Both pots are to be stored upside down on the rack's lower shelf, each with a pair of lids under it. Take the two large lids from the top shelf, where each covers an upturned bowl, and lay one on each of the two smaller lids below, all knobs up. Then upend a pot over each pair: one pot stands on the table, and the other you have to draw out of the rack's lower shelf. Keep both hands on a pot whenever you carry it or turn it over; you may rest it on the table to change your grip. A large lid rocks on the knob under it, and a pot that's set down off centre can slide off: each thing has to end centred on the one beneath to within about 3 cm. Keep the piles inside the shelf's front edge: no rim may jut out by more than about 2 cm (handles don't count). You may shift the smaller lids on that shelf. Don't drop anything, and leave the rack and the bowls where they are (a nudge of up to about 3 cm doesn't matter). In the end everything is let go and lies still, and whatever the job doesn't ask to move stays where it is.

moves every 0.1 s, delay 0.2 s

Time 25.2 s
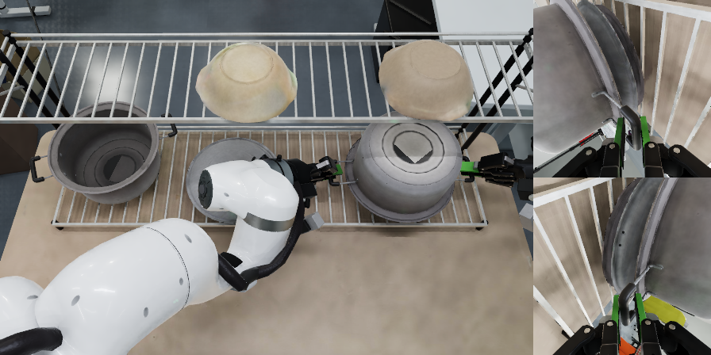C562 R609700364423552537444417501019e600601257 L537701364576553537443582500020e437613257

R504507504 L500504505
R504507502 L500503504
R503508501 L499504503
R503509501 L499505503
R503508501 L499504503
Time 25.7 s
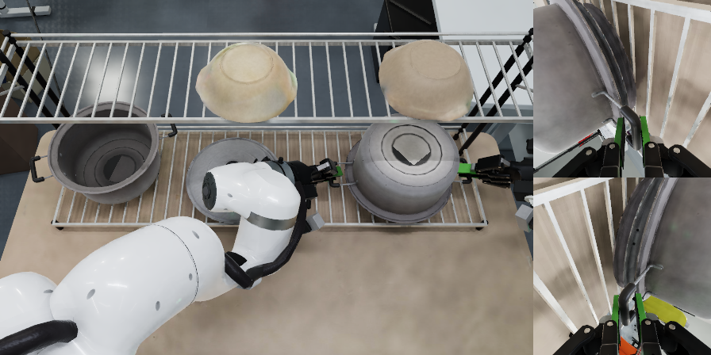C562 R610705366423552537444417501019e600603261 L538706366576553537443582500020e439616259

R503504501 L499501503
R503502501 L499498502
R503501500 L499498502
R503501500 L499498502
R503501500 L499498502
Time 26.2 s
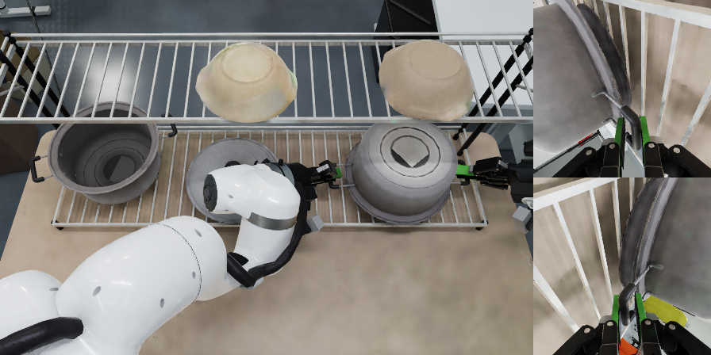C562 R610707366423552537444417501019e600604262 L538708366576553537443582500020e440617260

R503501500 L499498502
R503502500 L499498502
R502502500 L499499502
R502502500 L498499501
R502502500 L498499501
R502502500 L498499501
R502501500
hold
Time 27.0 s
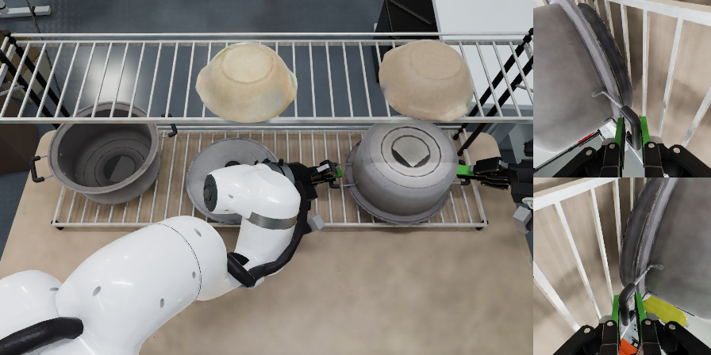C562 R610707366423552537444417501019e600604262 L538708366577553537443582500020e440617260

hold
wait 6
R502499500500500500516 L499500500500500501516
R502499500500500500516 L499500500500500501516
R502498500500500500516 L499499500500500501516
R495496499500499501507 L501500498499501500515
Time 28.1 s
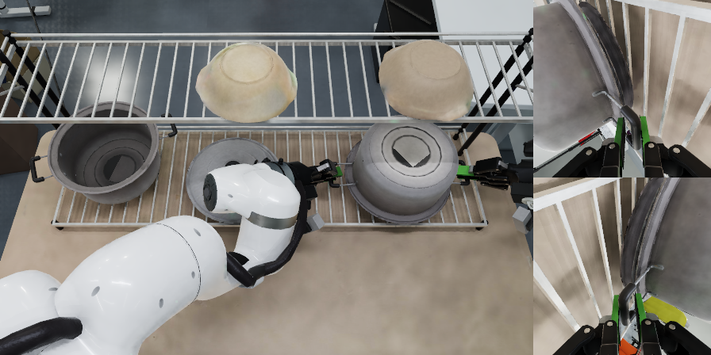C562 R610707366423552537444417501020e600604262 L538708366577552537443582500020e440617260

R503492496 L496497494499501500505
R512487493 L490493491
R514481485 L484490488
R508480480 L482490487
R491483477500499500500 L479491487
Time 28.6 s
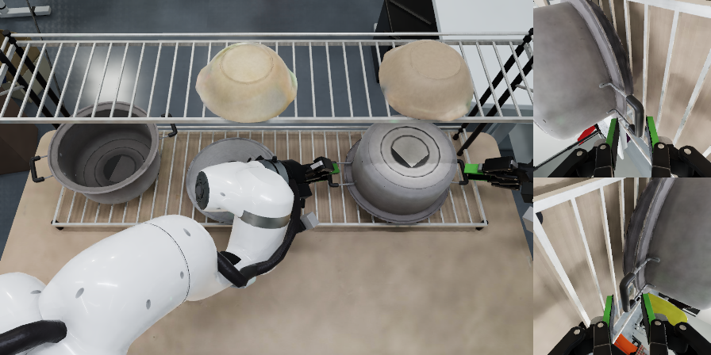C562 R614705365424554537442418500035e601604261 L535705366576553537443582499035e437614259

R480486476501498499500 L478492487501501500500
R472489475502497497500 L476494487503501501500
R474489474503496495500 L475496488504501501500
R474488474504495494500 L475496488505502502500
R473488474505494493500 L474495489506502502500
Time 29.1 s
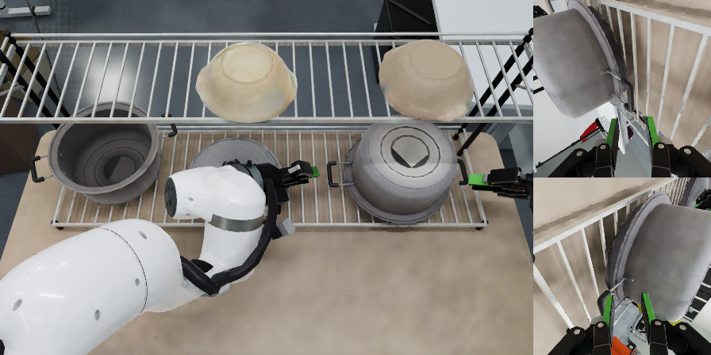C562 R610697353425555536440420496035e604595244 L521699361576553539442582502035e428605252

R473490475507492491500 L474495488507502503500
R474490474508491490500 L475496488508503504500
R474490474508489490500 L475496489510503505500
R474490474509488490500 L475496490511503505500
R475491477510488490500 L476496490512504505500
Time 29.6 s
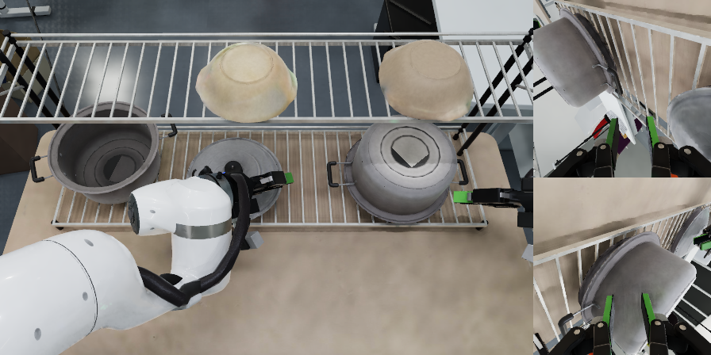C562 R598692342429563533430432480035e612589222 L507696357574552543438578513035e420599247

R476492478510488490500 L477497490512505506500
R475492479510487491500 L476498491513504506500
R473491481510487492500 L477497491513504506500
R472492482510487492500 L477497490513505507500
R471493483511486492500 L476497491513505508500
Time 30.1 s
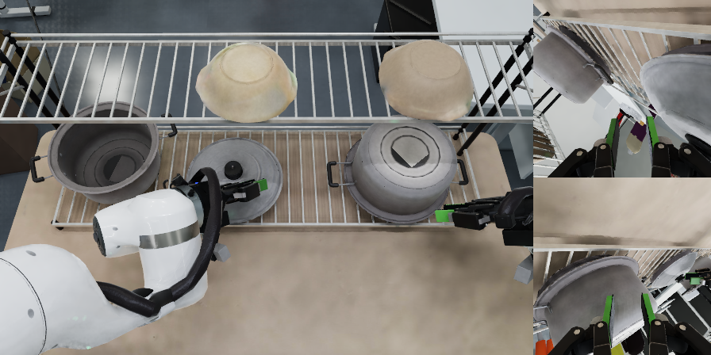C562 R584686331436571529427455449035e617590204 L492694352572548550432564536035e411594239

R469493485511486493500 L475498491513505507500
R469493486511487494500 L476498491513505507500
R468493488512486495500 L475498491513506508500
R467494490512486496500 L475497491513506509500
R467495493512486497500 L476498491513506509500
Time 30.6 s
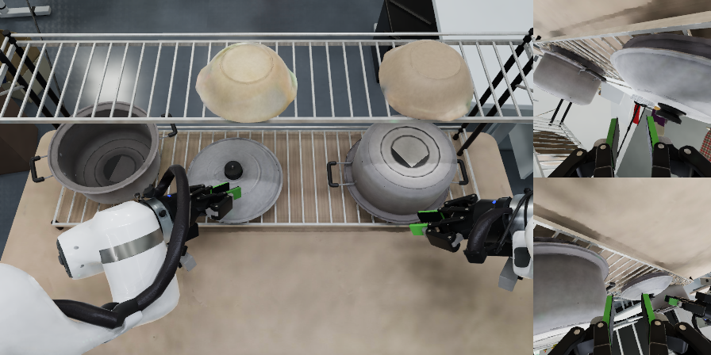C562 R568682324439574528439479424035e619592196 L478692349570545555429542556035e403591233

R467495495513486498500 L476498491512507508500
R468495497513486500505 L477499492511508508505
R469497498512486500505 L477499492511508508505
R469498501512486500500 L478499492511508508506
R469497503513486501500 L479500492511508508500
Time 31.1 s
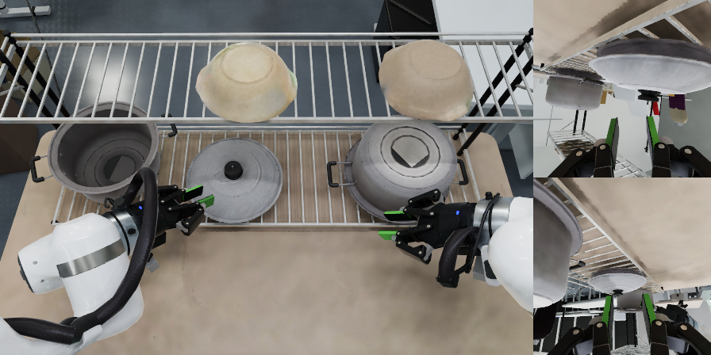C562 R552680322436571529462503408039e622592198 L464690345570543557432516571038e395589226

R470497505513486502500 L478499493511508508500
R471498505513486502500 L479500493511509508500
R470499506514487502500 L479500492511509508500
R469499506514487503500 L478500493511509507500
R470499506514488503505 L478500492511509507500
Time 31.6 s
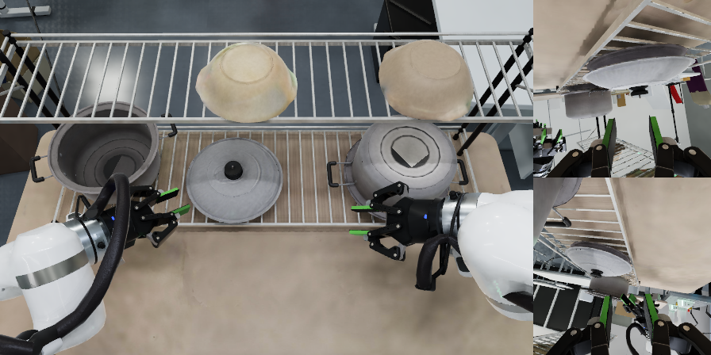C562 R537678325429564528487527405041e624592209 L452690342572541556443489581041e389589220

R471498508514488503505 L478500493510509508500
R470498508515488503505 L478500493511508508505
R469498507515488502500 L478500493511508508505
R469498508515489502500 L477501494512508507505
R469499508516490502500 L476500495512509507500
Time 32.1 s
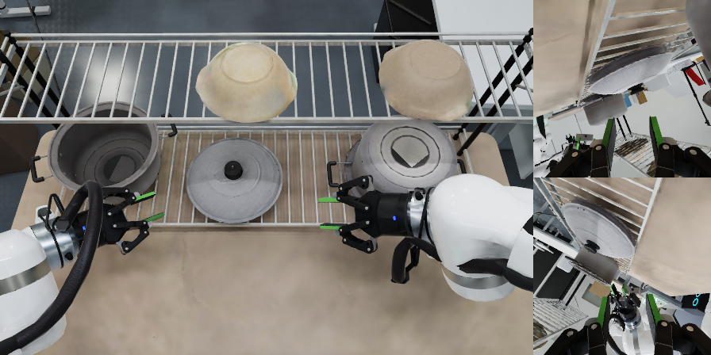C562 R524678328422556527506551414046e620591220 L440689339574540554457467584042e385589216

R469500510516490502500 L475500496512508508500
R468499511516491501500 L474501496512507508500
R467499513517491500500 L475500497514507508500
R466500513517492499500 L473501497514506508500
R467501514517493498500 L472501499514505508500
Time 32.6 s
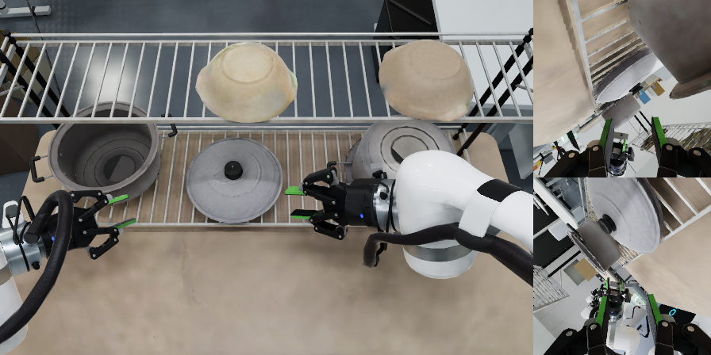C562 R507677335416547527523576439047e604590228 L425689337576537553476440576047e383590213

R468500515517494497500 L473501500514505509500
R467500516517495497500 L472501502514504509500
R467501517518495497500 L471501503514503509500
R468502518518496496500 L471501504515503509500
R469503519517498495500 L471501505514503509500
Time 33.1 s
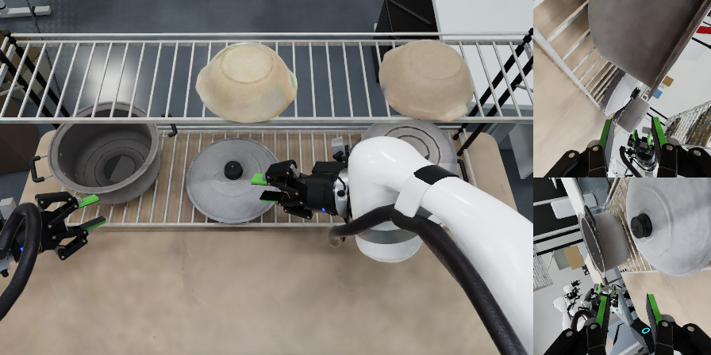C562 R491678344416544532536589471047e585592232 L410688337575534557493418557047e381590213

R470502521517499495500 L471501507514502509500
R469503520517499495500 L472501507514502509500
R471504522516500494500 L472501508513501508500
R471504523515501494500 L472501510512500508500
R471504523513501495500 L473501511511500507500
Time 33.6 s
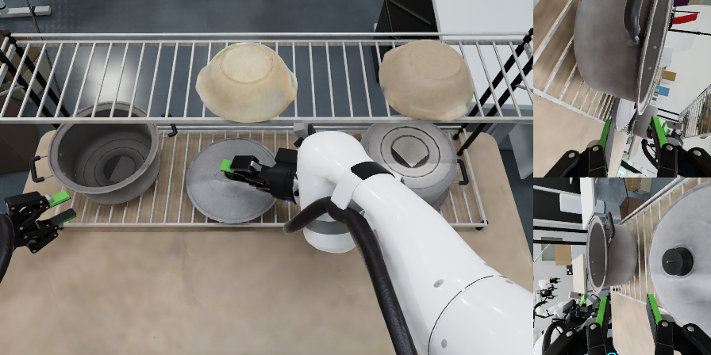C562 R477680355420542543548588502047e566599235 L394688340571529564508406533047e381590217

R473505523512501495500 L473501511509500506500
R474505525510502496500 L472501513508499506500
R473504525508502497500 L473500514507499505500
R474506524507502497500 L475501513505500503500
R477505522505502498500 L477502512503500502500
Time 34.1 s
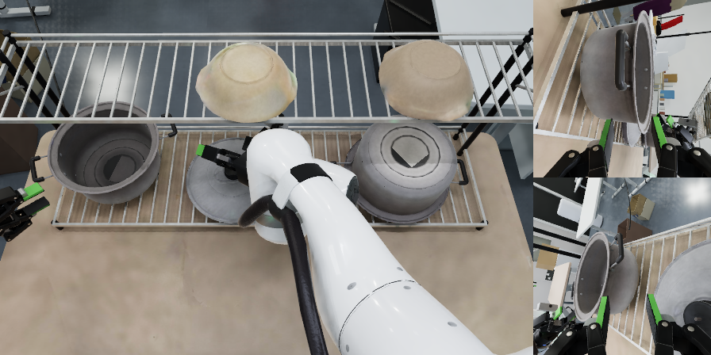C562 R464683368426541554558579521047e551610239 L379688346567524570519403515047e382590227

R483502515 L484501509502500502500
R486501512501500500500 L489501508
R488501510 L489501506
R487502509500501500500 L489502507
R489503507 L492501506500500500500
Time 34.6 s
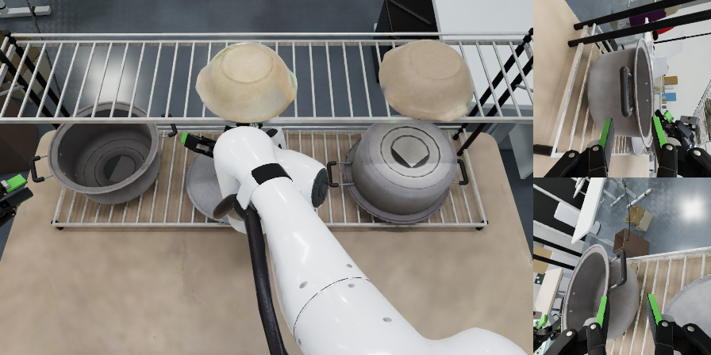C562 R456685377428539558562575525047e542622244 L370687351566522572522403510047e383592236

R492501505 L494501505
R493500505 L495501503
R494501504500500500500 L495501504
R492502503 L495501504
R492502504 L495502504
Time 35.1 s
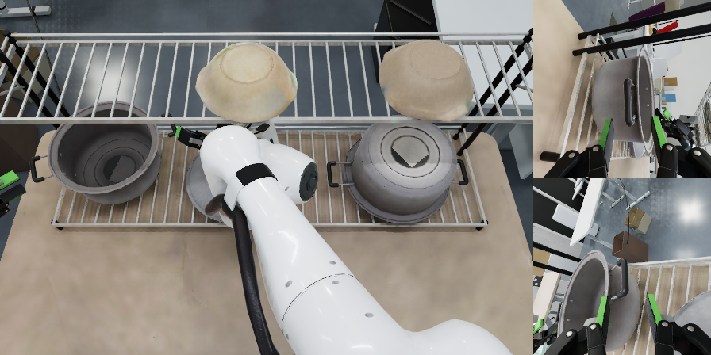C562 R453686381429540559562574525047e540626247 L366687353565522572522403509047e383593240

R494501504 L496502503
R496500502 L498501502
R497499498 L500501502
R497499498 L501501501
R498500498 L501501501
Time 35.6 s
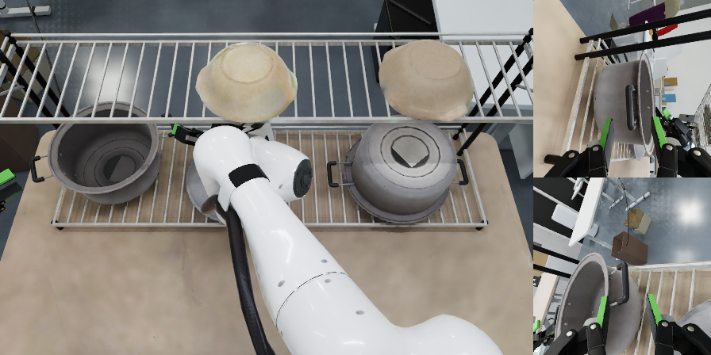C562 R450687383430540559563573526047e538630249 L364687354565522572522403509047e383594243

R498500498 L501501501
R499500498 L501501501
L501501501
L501501501
hold
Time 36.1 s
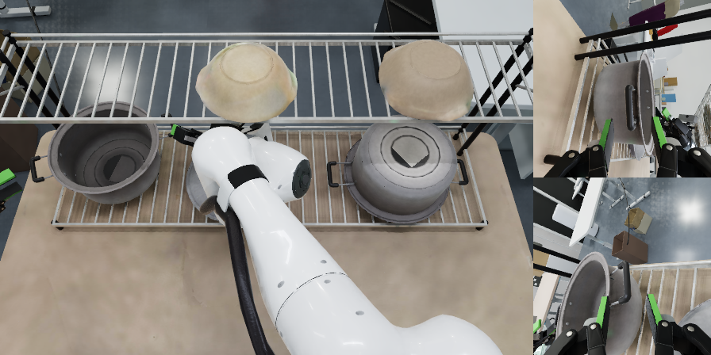C562 R450687383430540559563574525047e538630249 L364687354566522572522403510047e383594243

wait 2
R494503506 L506503507
R488507512 L511506513
R481511519500500500491 L516508520500499500490
R480512519501500500491 L515507520500499501490
R487505512501500500494 L509503512501499501492
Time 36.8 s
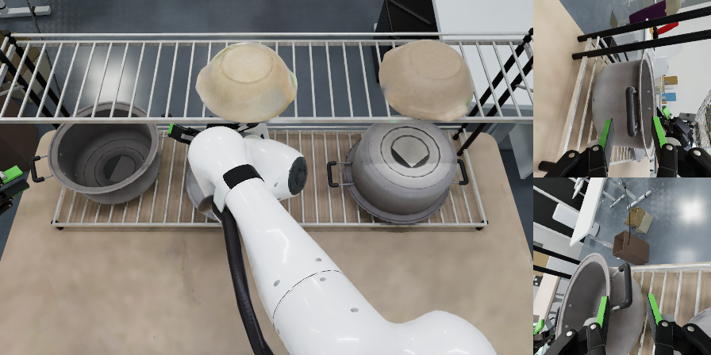C562 R447689385429540558562574525045e538633251 L367689357566522572522403510046e384595245

R492502507500501500494 L504502508501499500495
R493502506500501500494 L504503507500500500495
R493503505500500500464 L505502506500500500463
R496505504500500500469 L502501504500499500468
R499500502500500500473 L500500500500499500468
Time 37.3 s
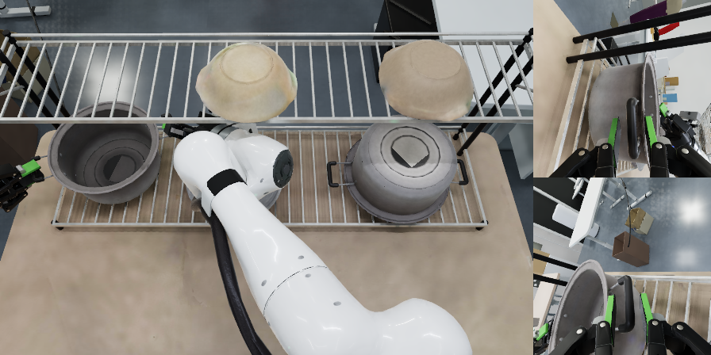C562 R441691390429539559562574525030e536643256 L372691363566523572523403510032e386596249

R500501502500500500480 L501500500501500500474
R502498500500501499481 L502495498500500500484
R503493498500501499481 L502492496500500500487
R504493495 L503491493500500500487
R504494494 L504493492501500500487
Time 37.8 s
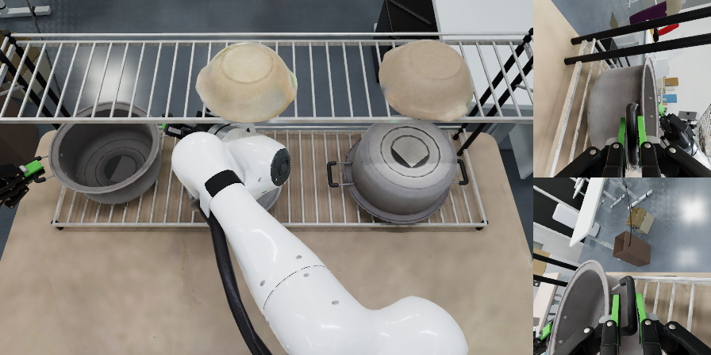C562 R441691391429539558562574525020e536645257 L373690363566522572522403510013e387596249

R505498494 L504497492
R505497495 L504496494
R504496495 L503495493
R503497497 L502496495
R502499499 L501498497
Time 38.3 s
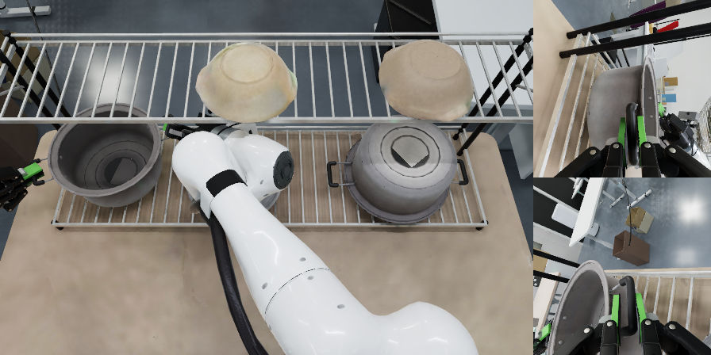C562 R442689388429540558562574525020e536640254 L374688360566522572522403510013e386594243

hold
hold
hold
hold
hold
hold
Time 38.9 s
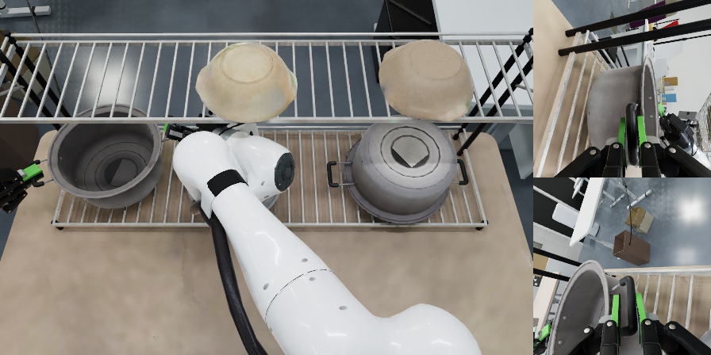C562 R442688387429540558562574525020e536638253 L374688359566522572522403510013e385593242

hold
hold
R507498492498500503490 L507496491500502500490
R514495483496500505490 L514494482500504500490
R518491474491497510490 L517493478499507499490
R517489472488494513490 L515495480499509498490
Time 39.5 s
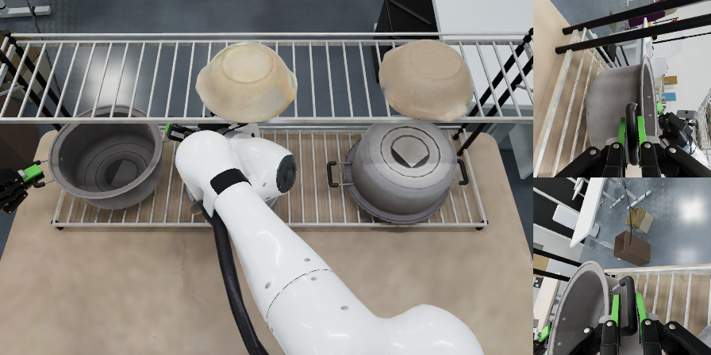C562 R444688385429539558561576524020e538635252 L376686357567522571522403509013e385593240

R517492471488493514490 L514497486498512498490
R517493469488493513490 L513497488498513498490
R516492466490493511490 L511497491499514499490
R516491466491492510490 L512496491499514498490
R516492467491492509490 L513497491498514498490
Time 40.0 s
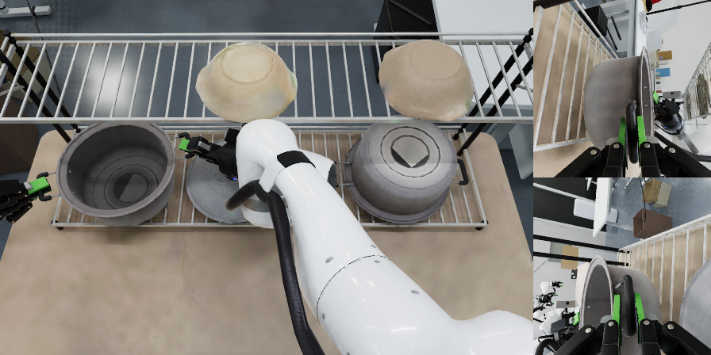C562 R453685371417533545542590511017e549617248 L384683348580520557520402506013e384592237

R515492466491491509490 L513497491497514498490
R514492466489491509490 L513497491494514497490
R515492465487491509490 L514497492492514496490
R514492465487491509490 L515496492491513496490
R514492464487491508490 L516496492491513496490
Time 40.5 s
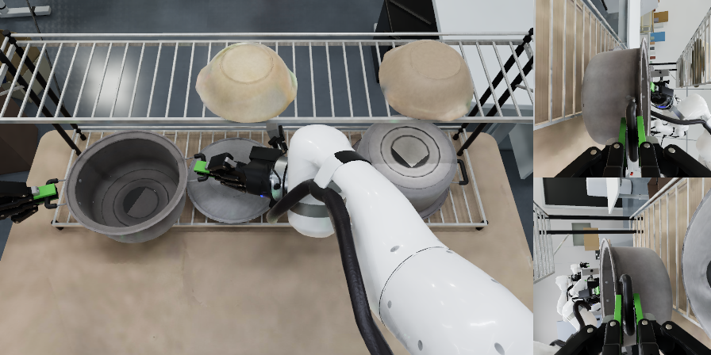C562 R463682355408525529525597498014e561605245 L391680342592518535517402507012e385595245

R514493464487493507490 L516496492490512496490
R514492464487494506490 L516496492489512496490
R514492464488499505490 L518496492488510497490
R514492464488502504490 L519495491488509498490
R515492465486505503490 L520495488486505499490
